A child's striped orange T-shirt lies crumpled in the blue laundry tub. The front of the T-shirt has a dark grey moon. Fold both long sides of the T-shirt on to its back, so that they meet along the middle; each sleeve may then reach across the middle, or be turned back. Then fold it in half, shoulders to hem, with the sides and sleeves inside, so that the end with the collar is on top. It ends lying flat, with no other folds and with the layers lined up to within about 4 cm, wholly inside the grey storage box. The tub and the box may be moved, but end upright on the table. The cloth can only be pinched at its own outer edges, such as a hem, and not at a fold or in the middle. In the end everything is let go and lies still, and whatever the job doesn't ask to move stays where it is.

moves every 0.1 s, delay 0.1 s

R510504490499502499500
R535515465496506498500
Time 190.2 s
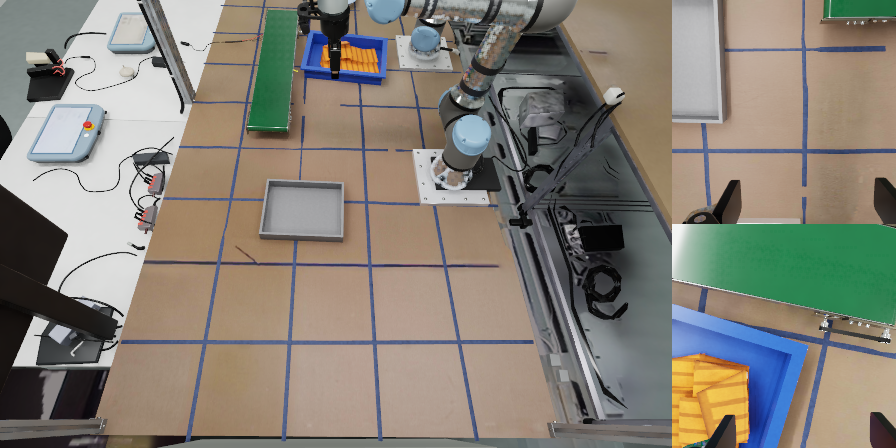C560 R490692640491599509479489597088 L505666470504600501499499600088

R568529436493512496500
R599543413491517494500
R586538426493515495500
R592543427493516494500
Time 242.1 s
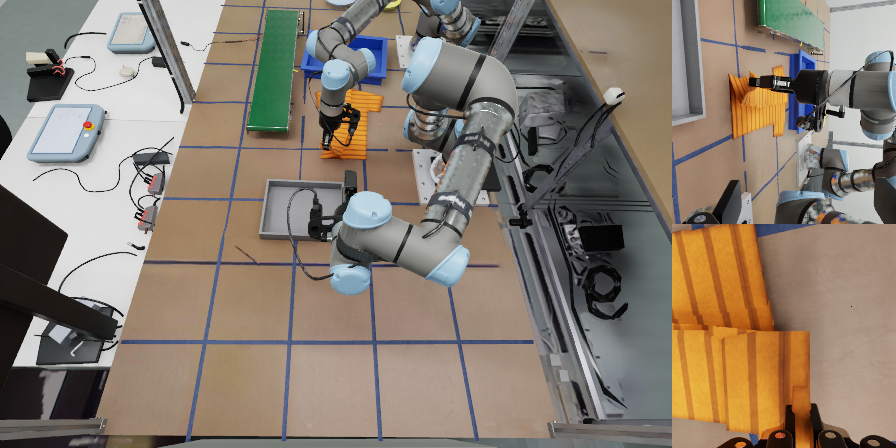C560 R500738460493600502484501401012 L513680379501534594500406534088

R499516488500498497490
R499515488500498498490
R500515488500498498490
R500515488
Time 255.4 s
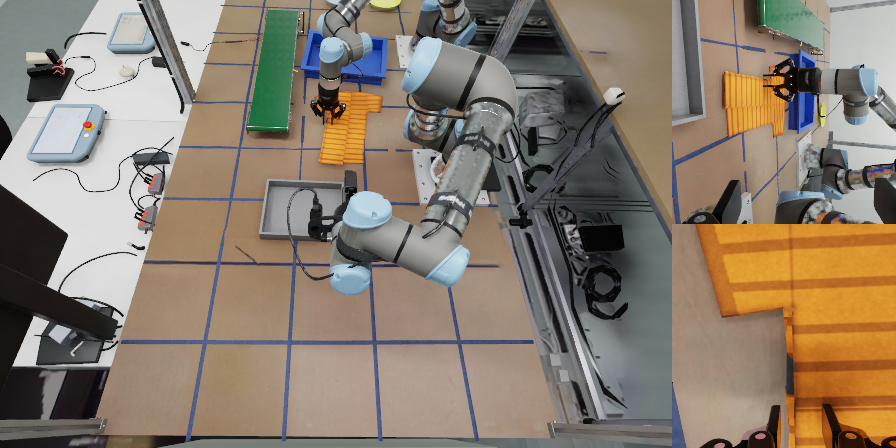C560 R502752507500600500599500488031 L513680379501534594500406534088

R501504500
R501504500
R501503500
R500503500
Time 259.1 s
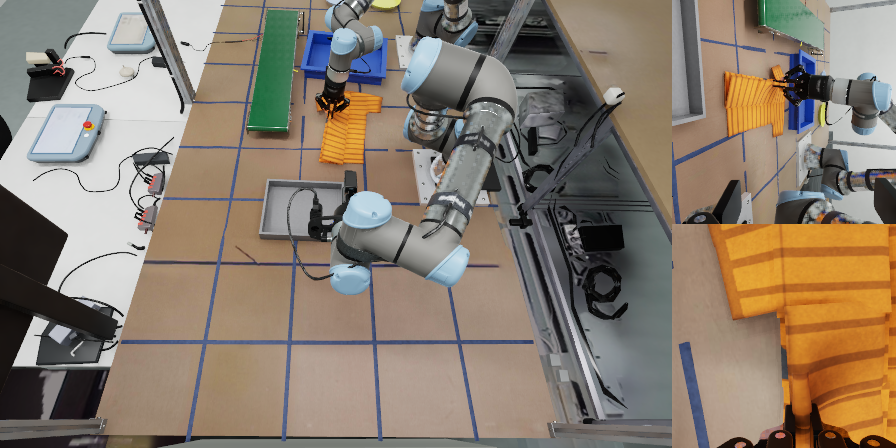C560 R504739507488599501598512488012 L513680379501534594500406534088

R472448503501500509490
R471462503501500506490
R472474503500500503490
R474483503
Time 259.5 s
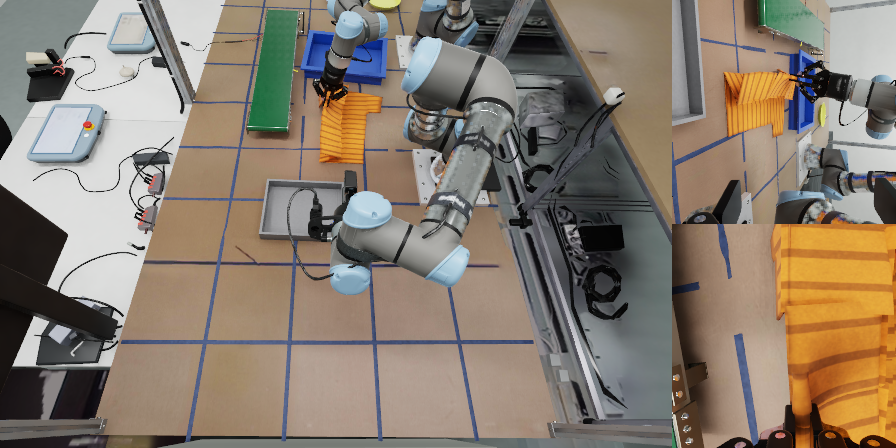C560 R497727508480598502597520488012 L513680379501534594500406534088

R475487503
R476491503
R478494503
R478497503
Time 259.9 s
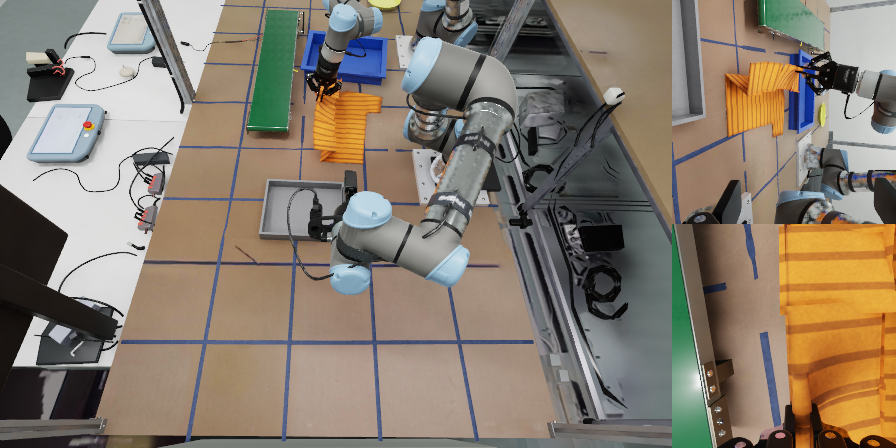C560 R492723508479598502597521488012 L513680379501534594500406534088

R477501503
R477504503
R476506503
R476507502
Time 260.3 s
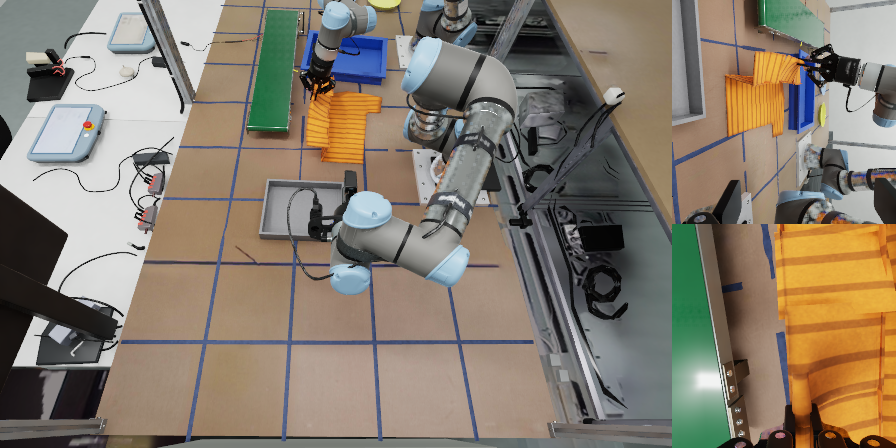C560 R486723509479598502597521488012 L513680379501534594500406534088

R477507502
R478507502
R483506502
R485507502
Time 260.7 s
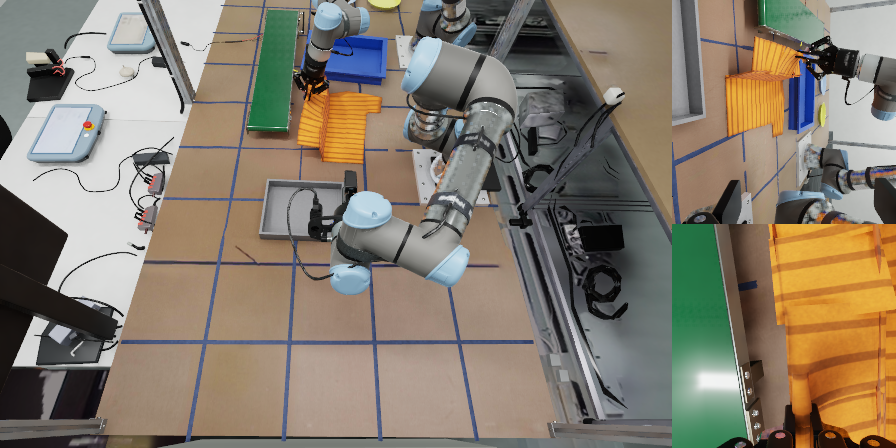C560 R480724510479598502597521488012 L513680379501534594500406534088

R487507501
R487508501
R488508501
R488508501
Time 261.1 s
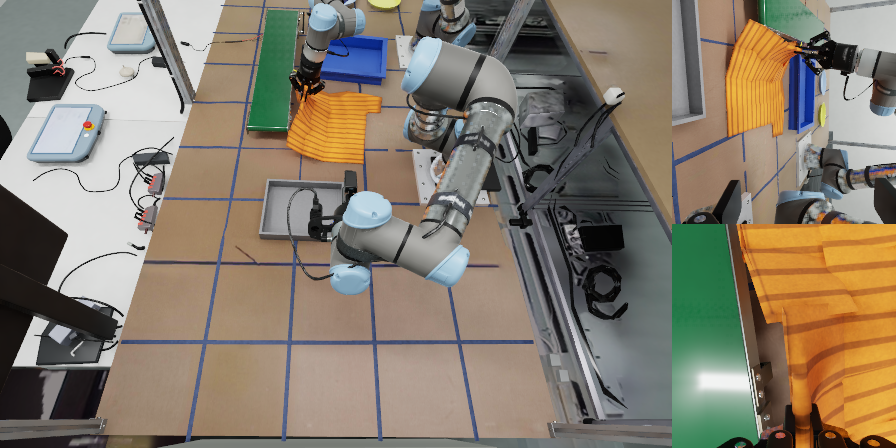C560 R477725510479598502597521488012 L513680379501534594500406534088

R489508501
R490508501
R491507500
R492507500
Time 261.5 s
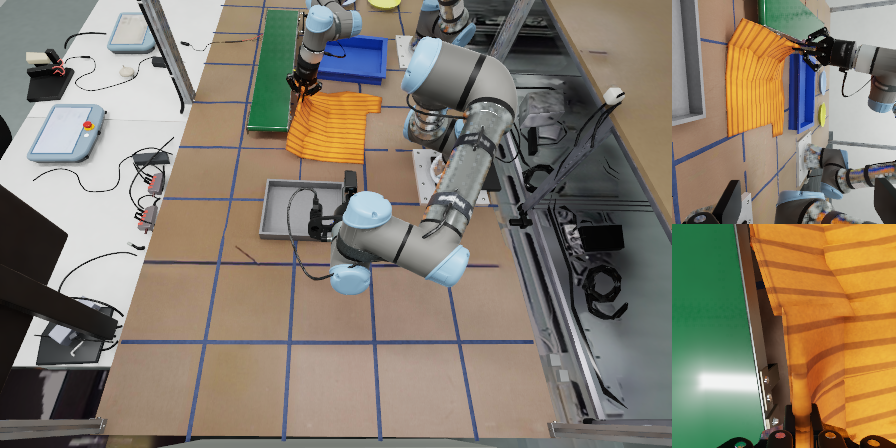C560 R475727511479598502597521488012 L513680379501534594500406534088

R493506500
R493506500
R494505500
R495505500
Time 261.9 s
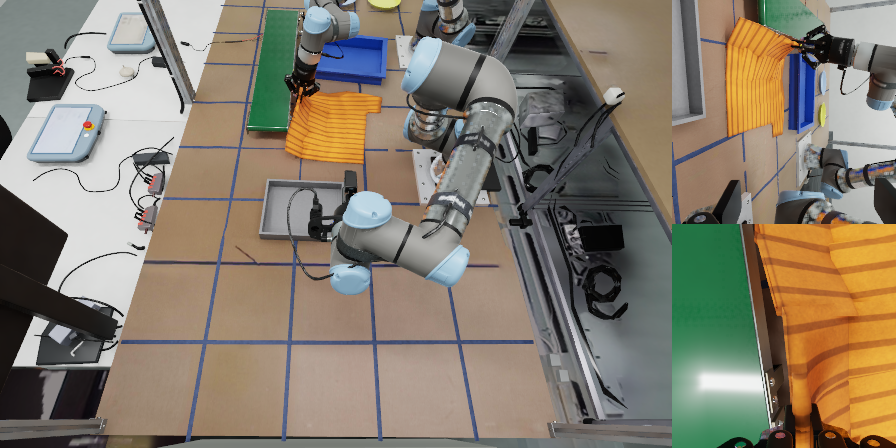C560 R473728511479598502597521488012 L513680379501534594500406534088

R495505500
R496504500
R496504500
R496504500
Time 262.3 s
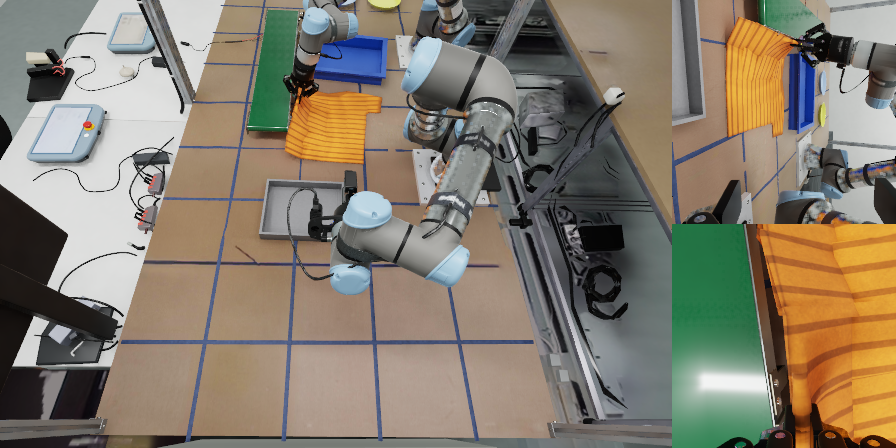C560 R472728511479598502597521488012 L513680379501534594500406534088

R496504500
R496504500
R496504500
R496504499
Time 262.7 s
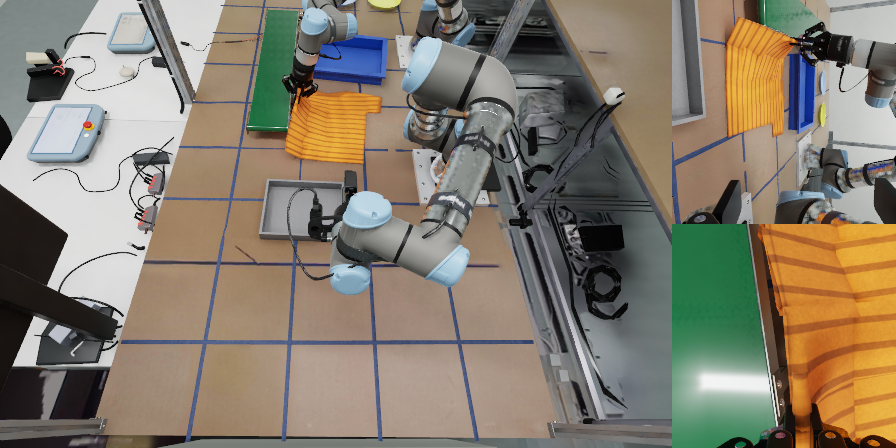C560 R471729511479598502597521488012 L513680379501534594500406534088

R496504499
R496504499
R496504500
R497504500
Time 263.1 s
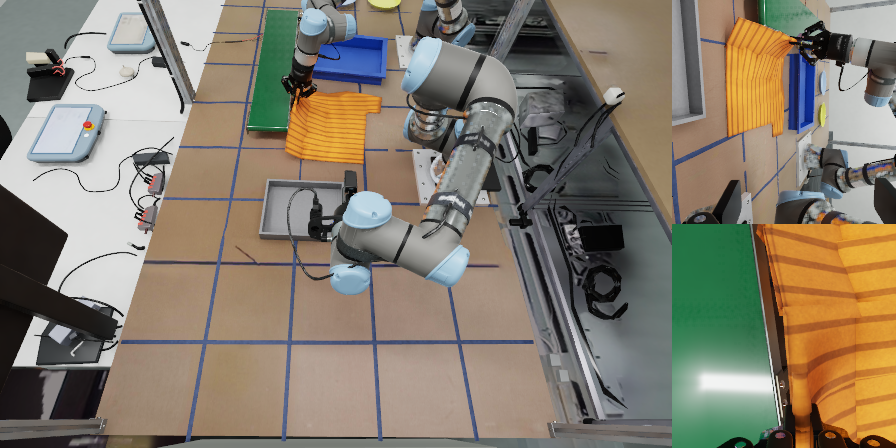C560 R471729511479598502597521488012 L513680379501534594500406534088

R498503500
R499503500
R499502499
R499502499
hold
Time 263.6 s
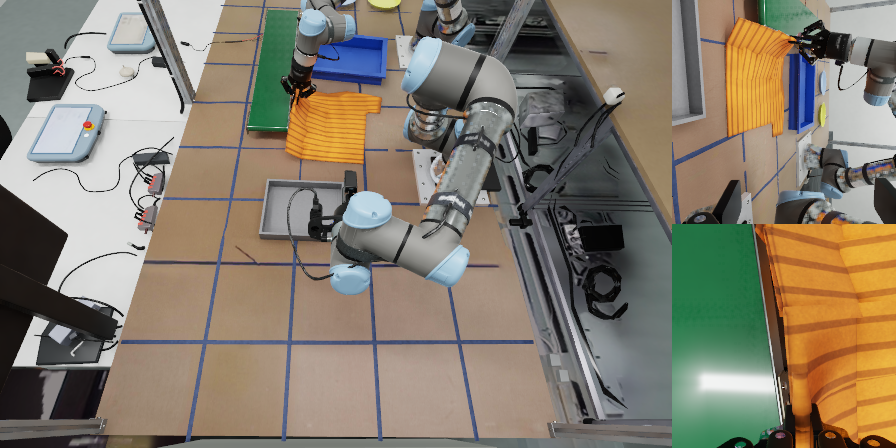C560 R470730511480598502597521488012 L513680379501534594500406534088

hold
hold
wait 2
R507500500501500503490
R512501499501500506490
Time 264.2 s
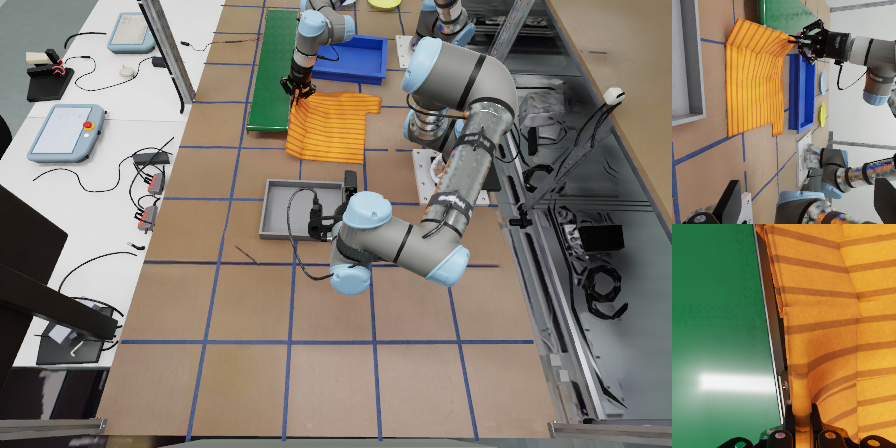C560 R470730511480598502597521488012 L513680379501534594500406534088

R518502498501500509490
R521500497501500511490
R523500497501500511490
R524500497501500511490
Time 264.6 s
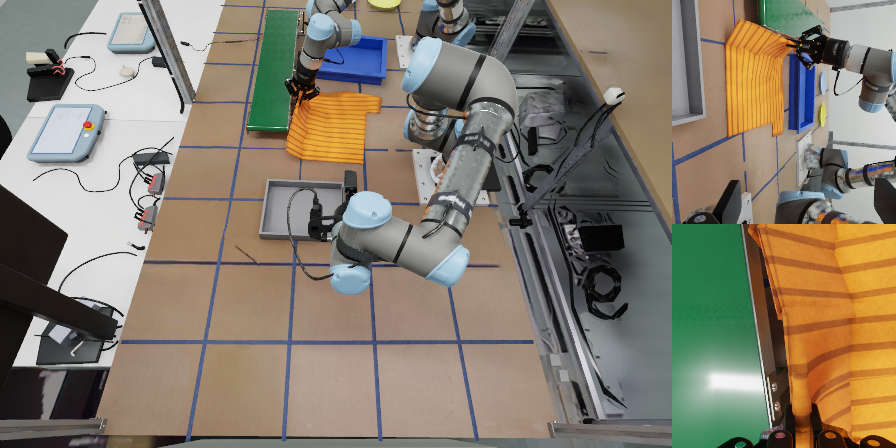C560 R474731510473596503595528488012 L513680379501534594500406534088

R524500497501500511490
R524501497501500511490
R524501497501500511490
R524502497501500511490
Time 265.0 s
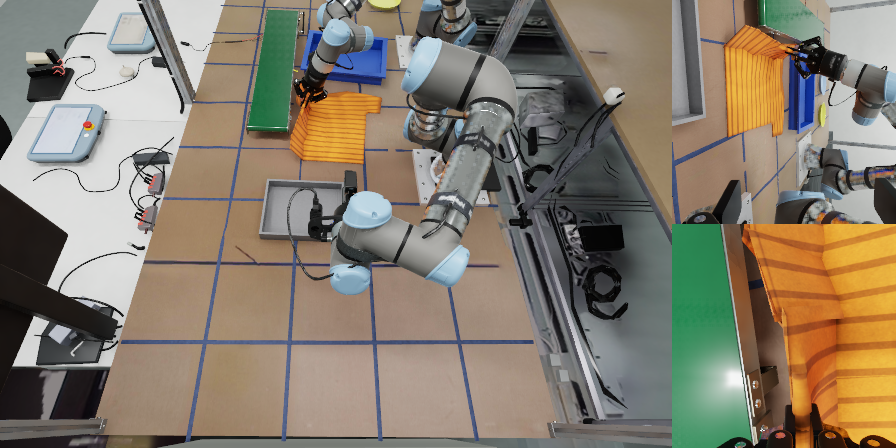C560 R479732510464593504593536489012 L513680379501534594500406534088

R522501497501500510490
R521504497501500510490
R520506497501500510490
R519508497501500510490
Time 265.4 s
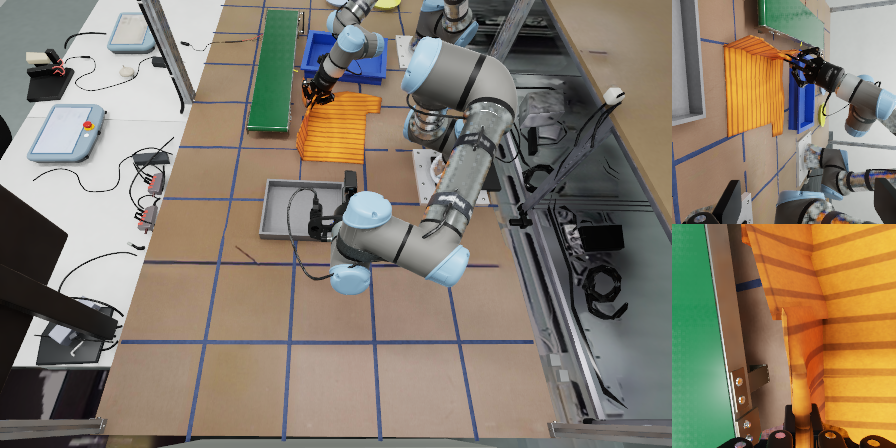C560 R485734509457590505589544489012 L513680379501534594500406534088

R518509498501500510490
R517509498501500509490
R516510498501500508490
R515511499501500507490
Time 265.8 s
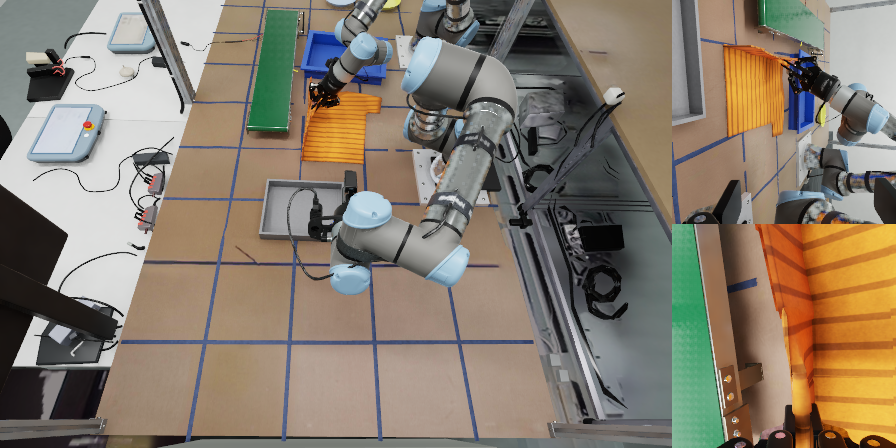C560 R488735509450587505586550489012 L513680379501534594500406534088

R512509499501500506490
R510509499501500506490
R509508499501500505490
R508508499501500505490
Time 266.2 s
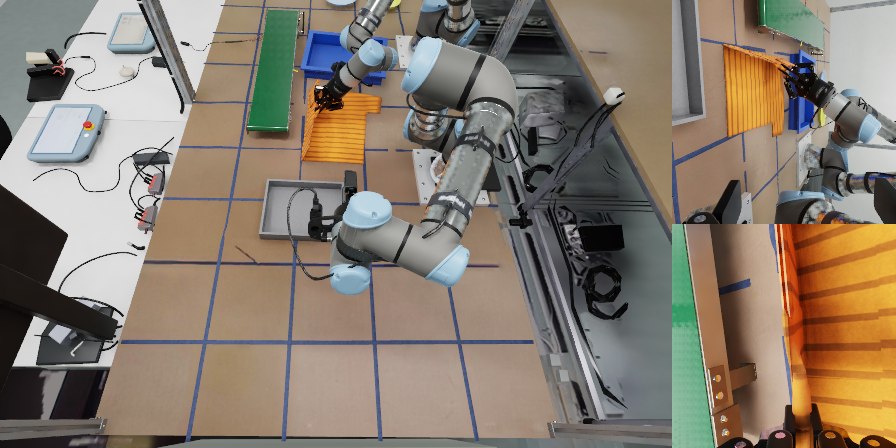C560 R491738508445583506583555490012 L513680379501534594500406534088

R507508499501500505490
R507508500501500505490
R506507500500500504490
R506507500500500504490
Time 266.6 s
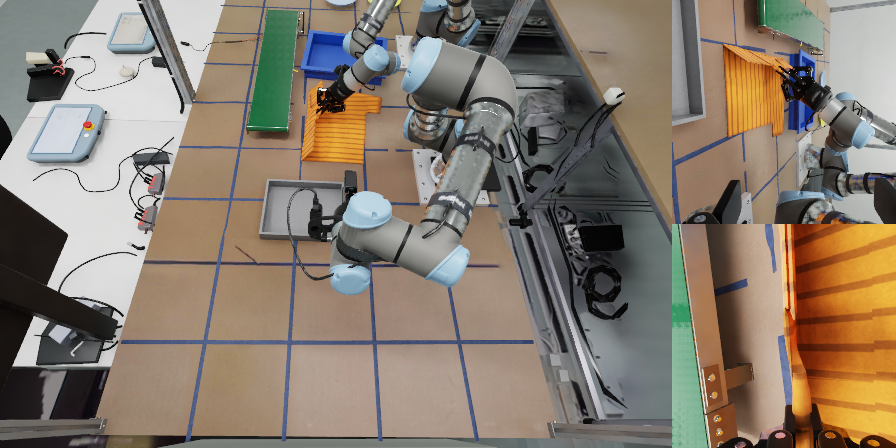C560 R493739508442581507580559490012 L513680379501534594500406534088

R505506500500500503490
R505505500500500503490
R504505500
R504504500501500503490
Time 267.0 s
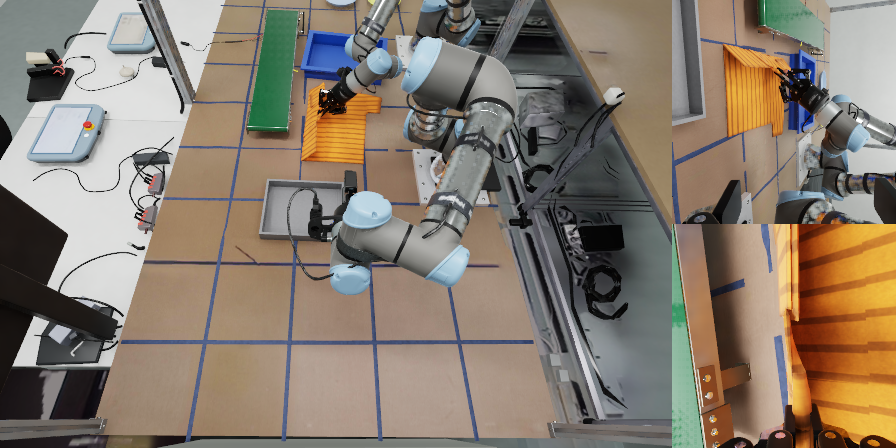C560 R494741508440579507579561490012 L513680379501534594500406534088

R504504500
R504504500
R504504500501500502490
R504504500
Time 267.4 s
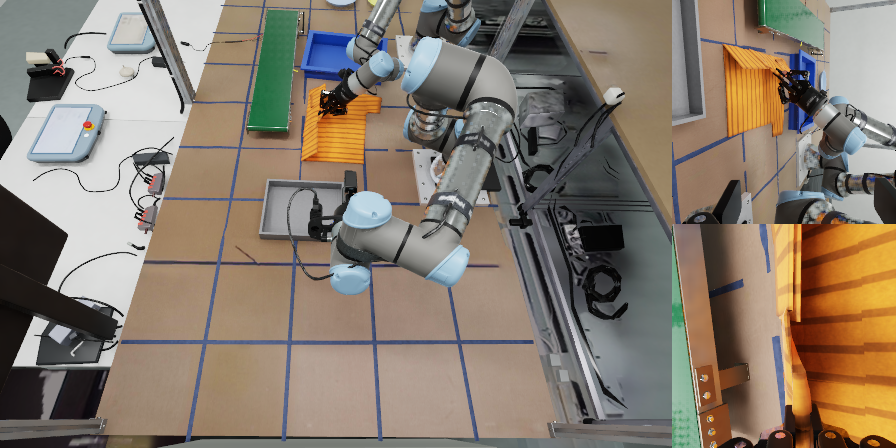C560 R494742508438578507578562491012 L513680379501534594500406534088

R504504500500500502490
R504504500
R503504500500500503490
R503504499
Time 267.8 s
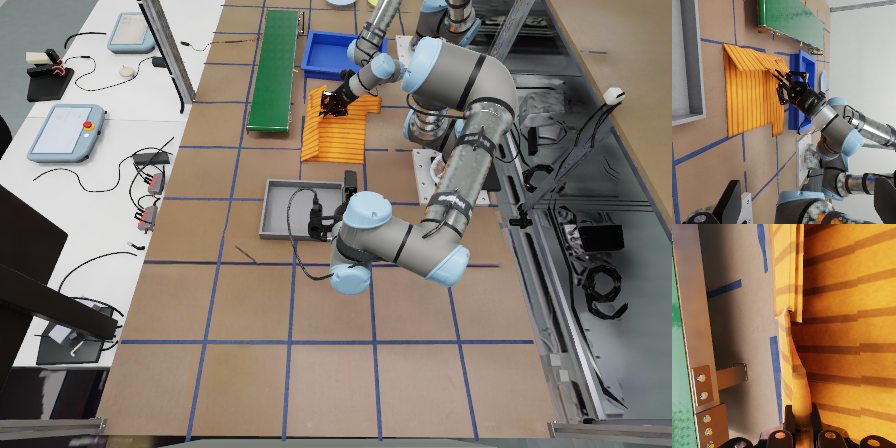C560 R495742508437577507577563491012 L513680379501534594500406534088

R503503499
R503503500
R503502500
R502502500
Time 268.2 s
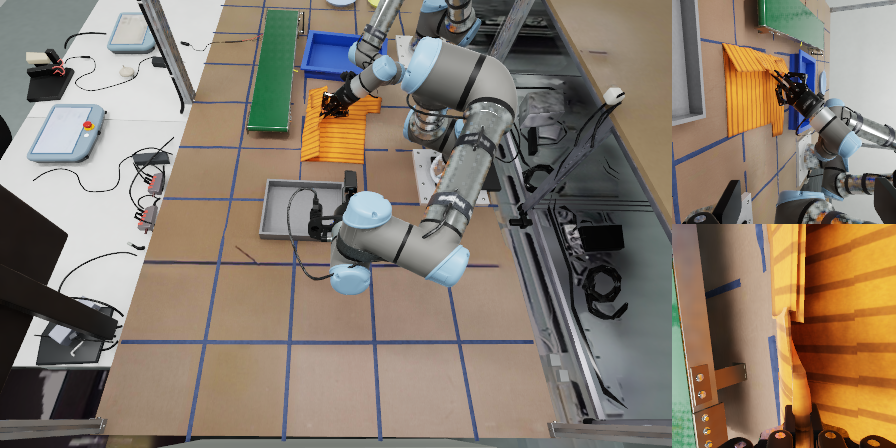C560 R495743508436576507576565491012 L513680379501534594500406534088

R502501500
hold
hold
R501500500500500501528
R501499500500500501528
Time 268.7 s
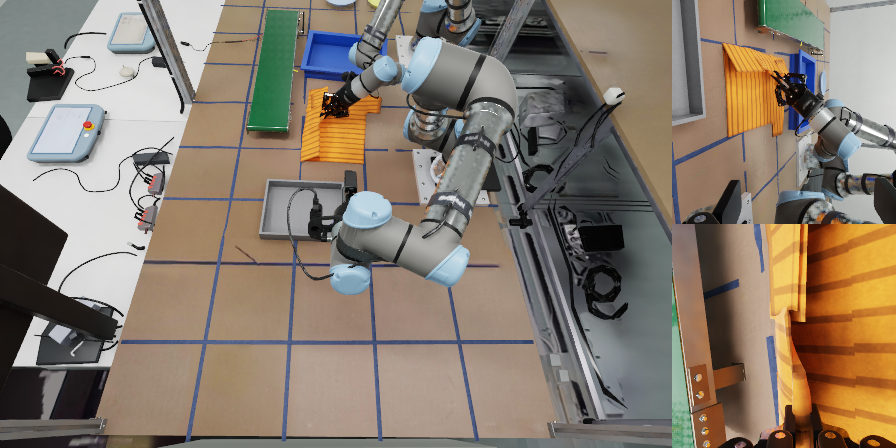C560 R496743508435576507576565491012 L513680379501534594500406534088

R504496500500500501528
R506492499500500500528
R514483498500500500519
R520473497
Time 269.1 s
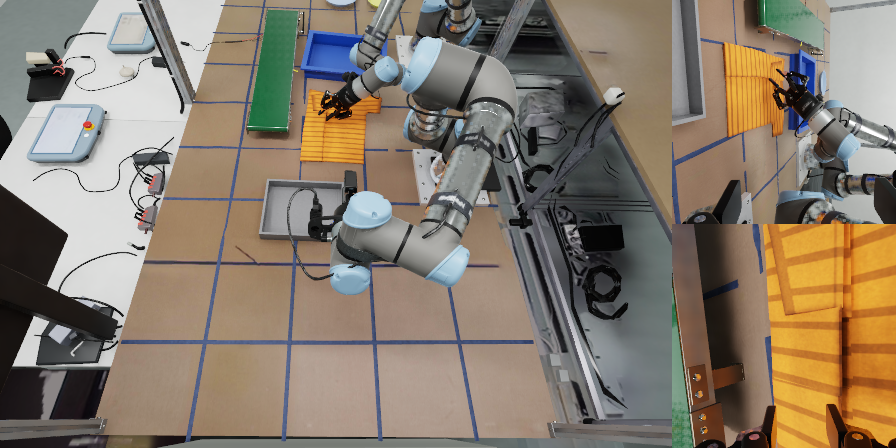C560 R497743508435576507575565491040 L513680379501534594500406534088

R518476498
R513481499
R508488499
R504493500
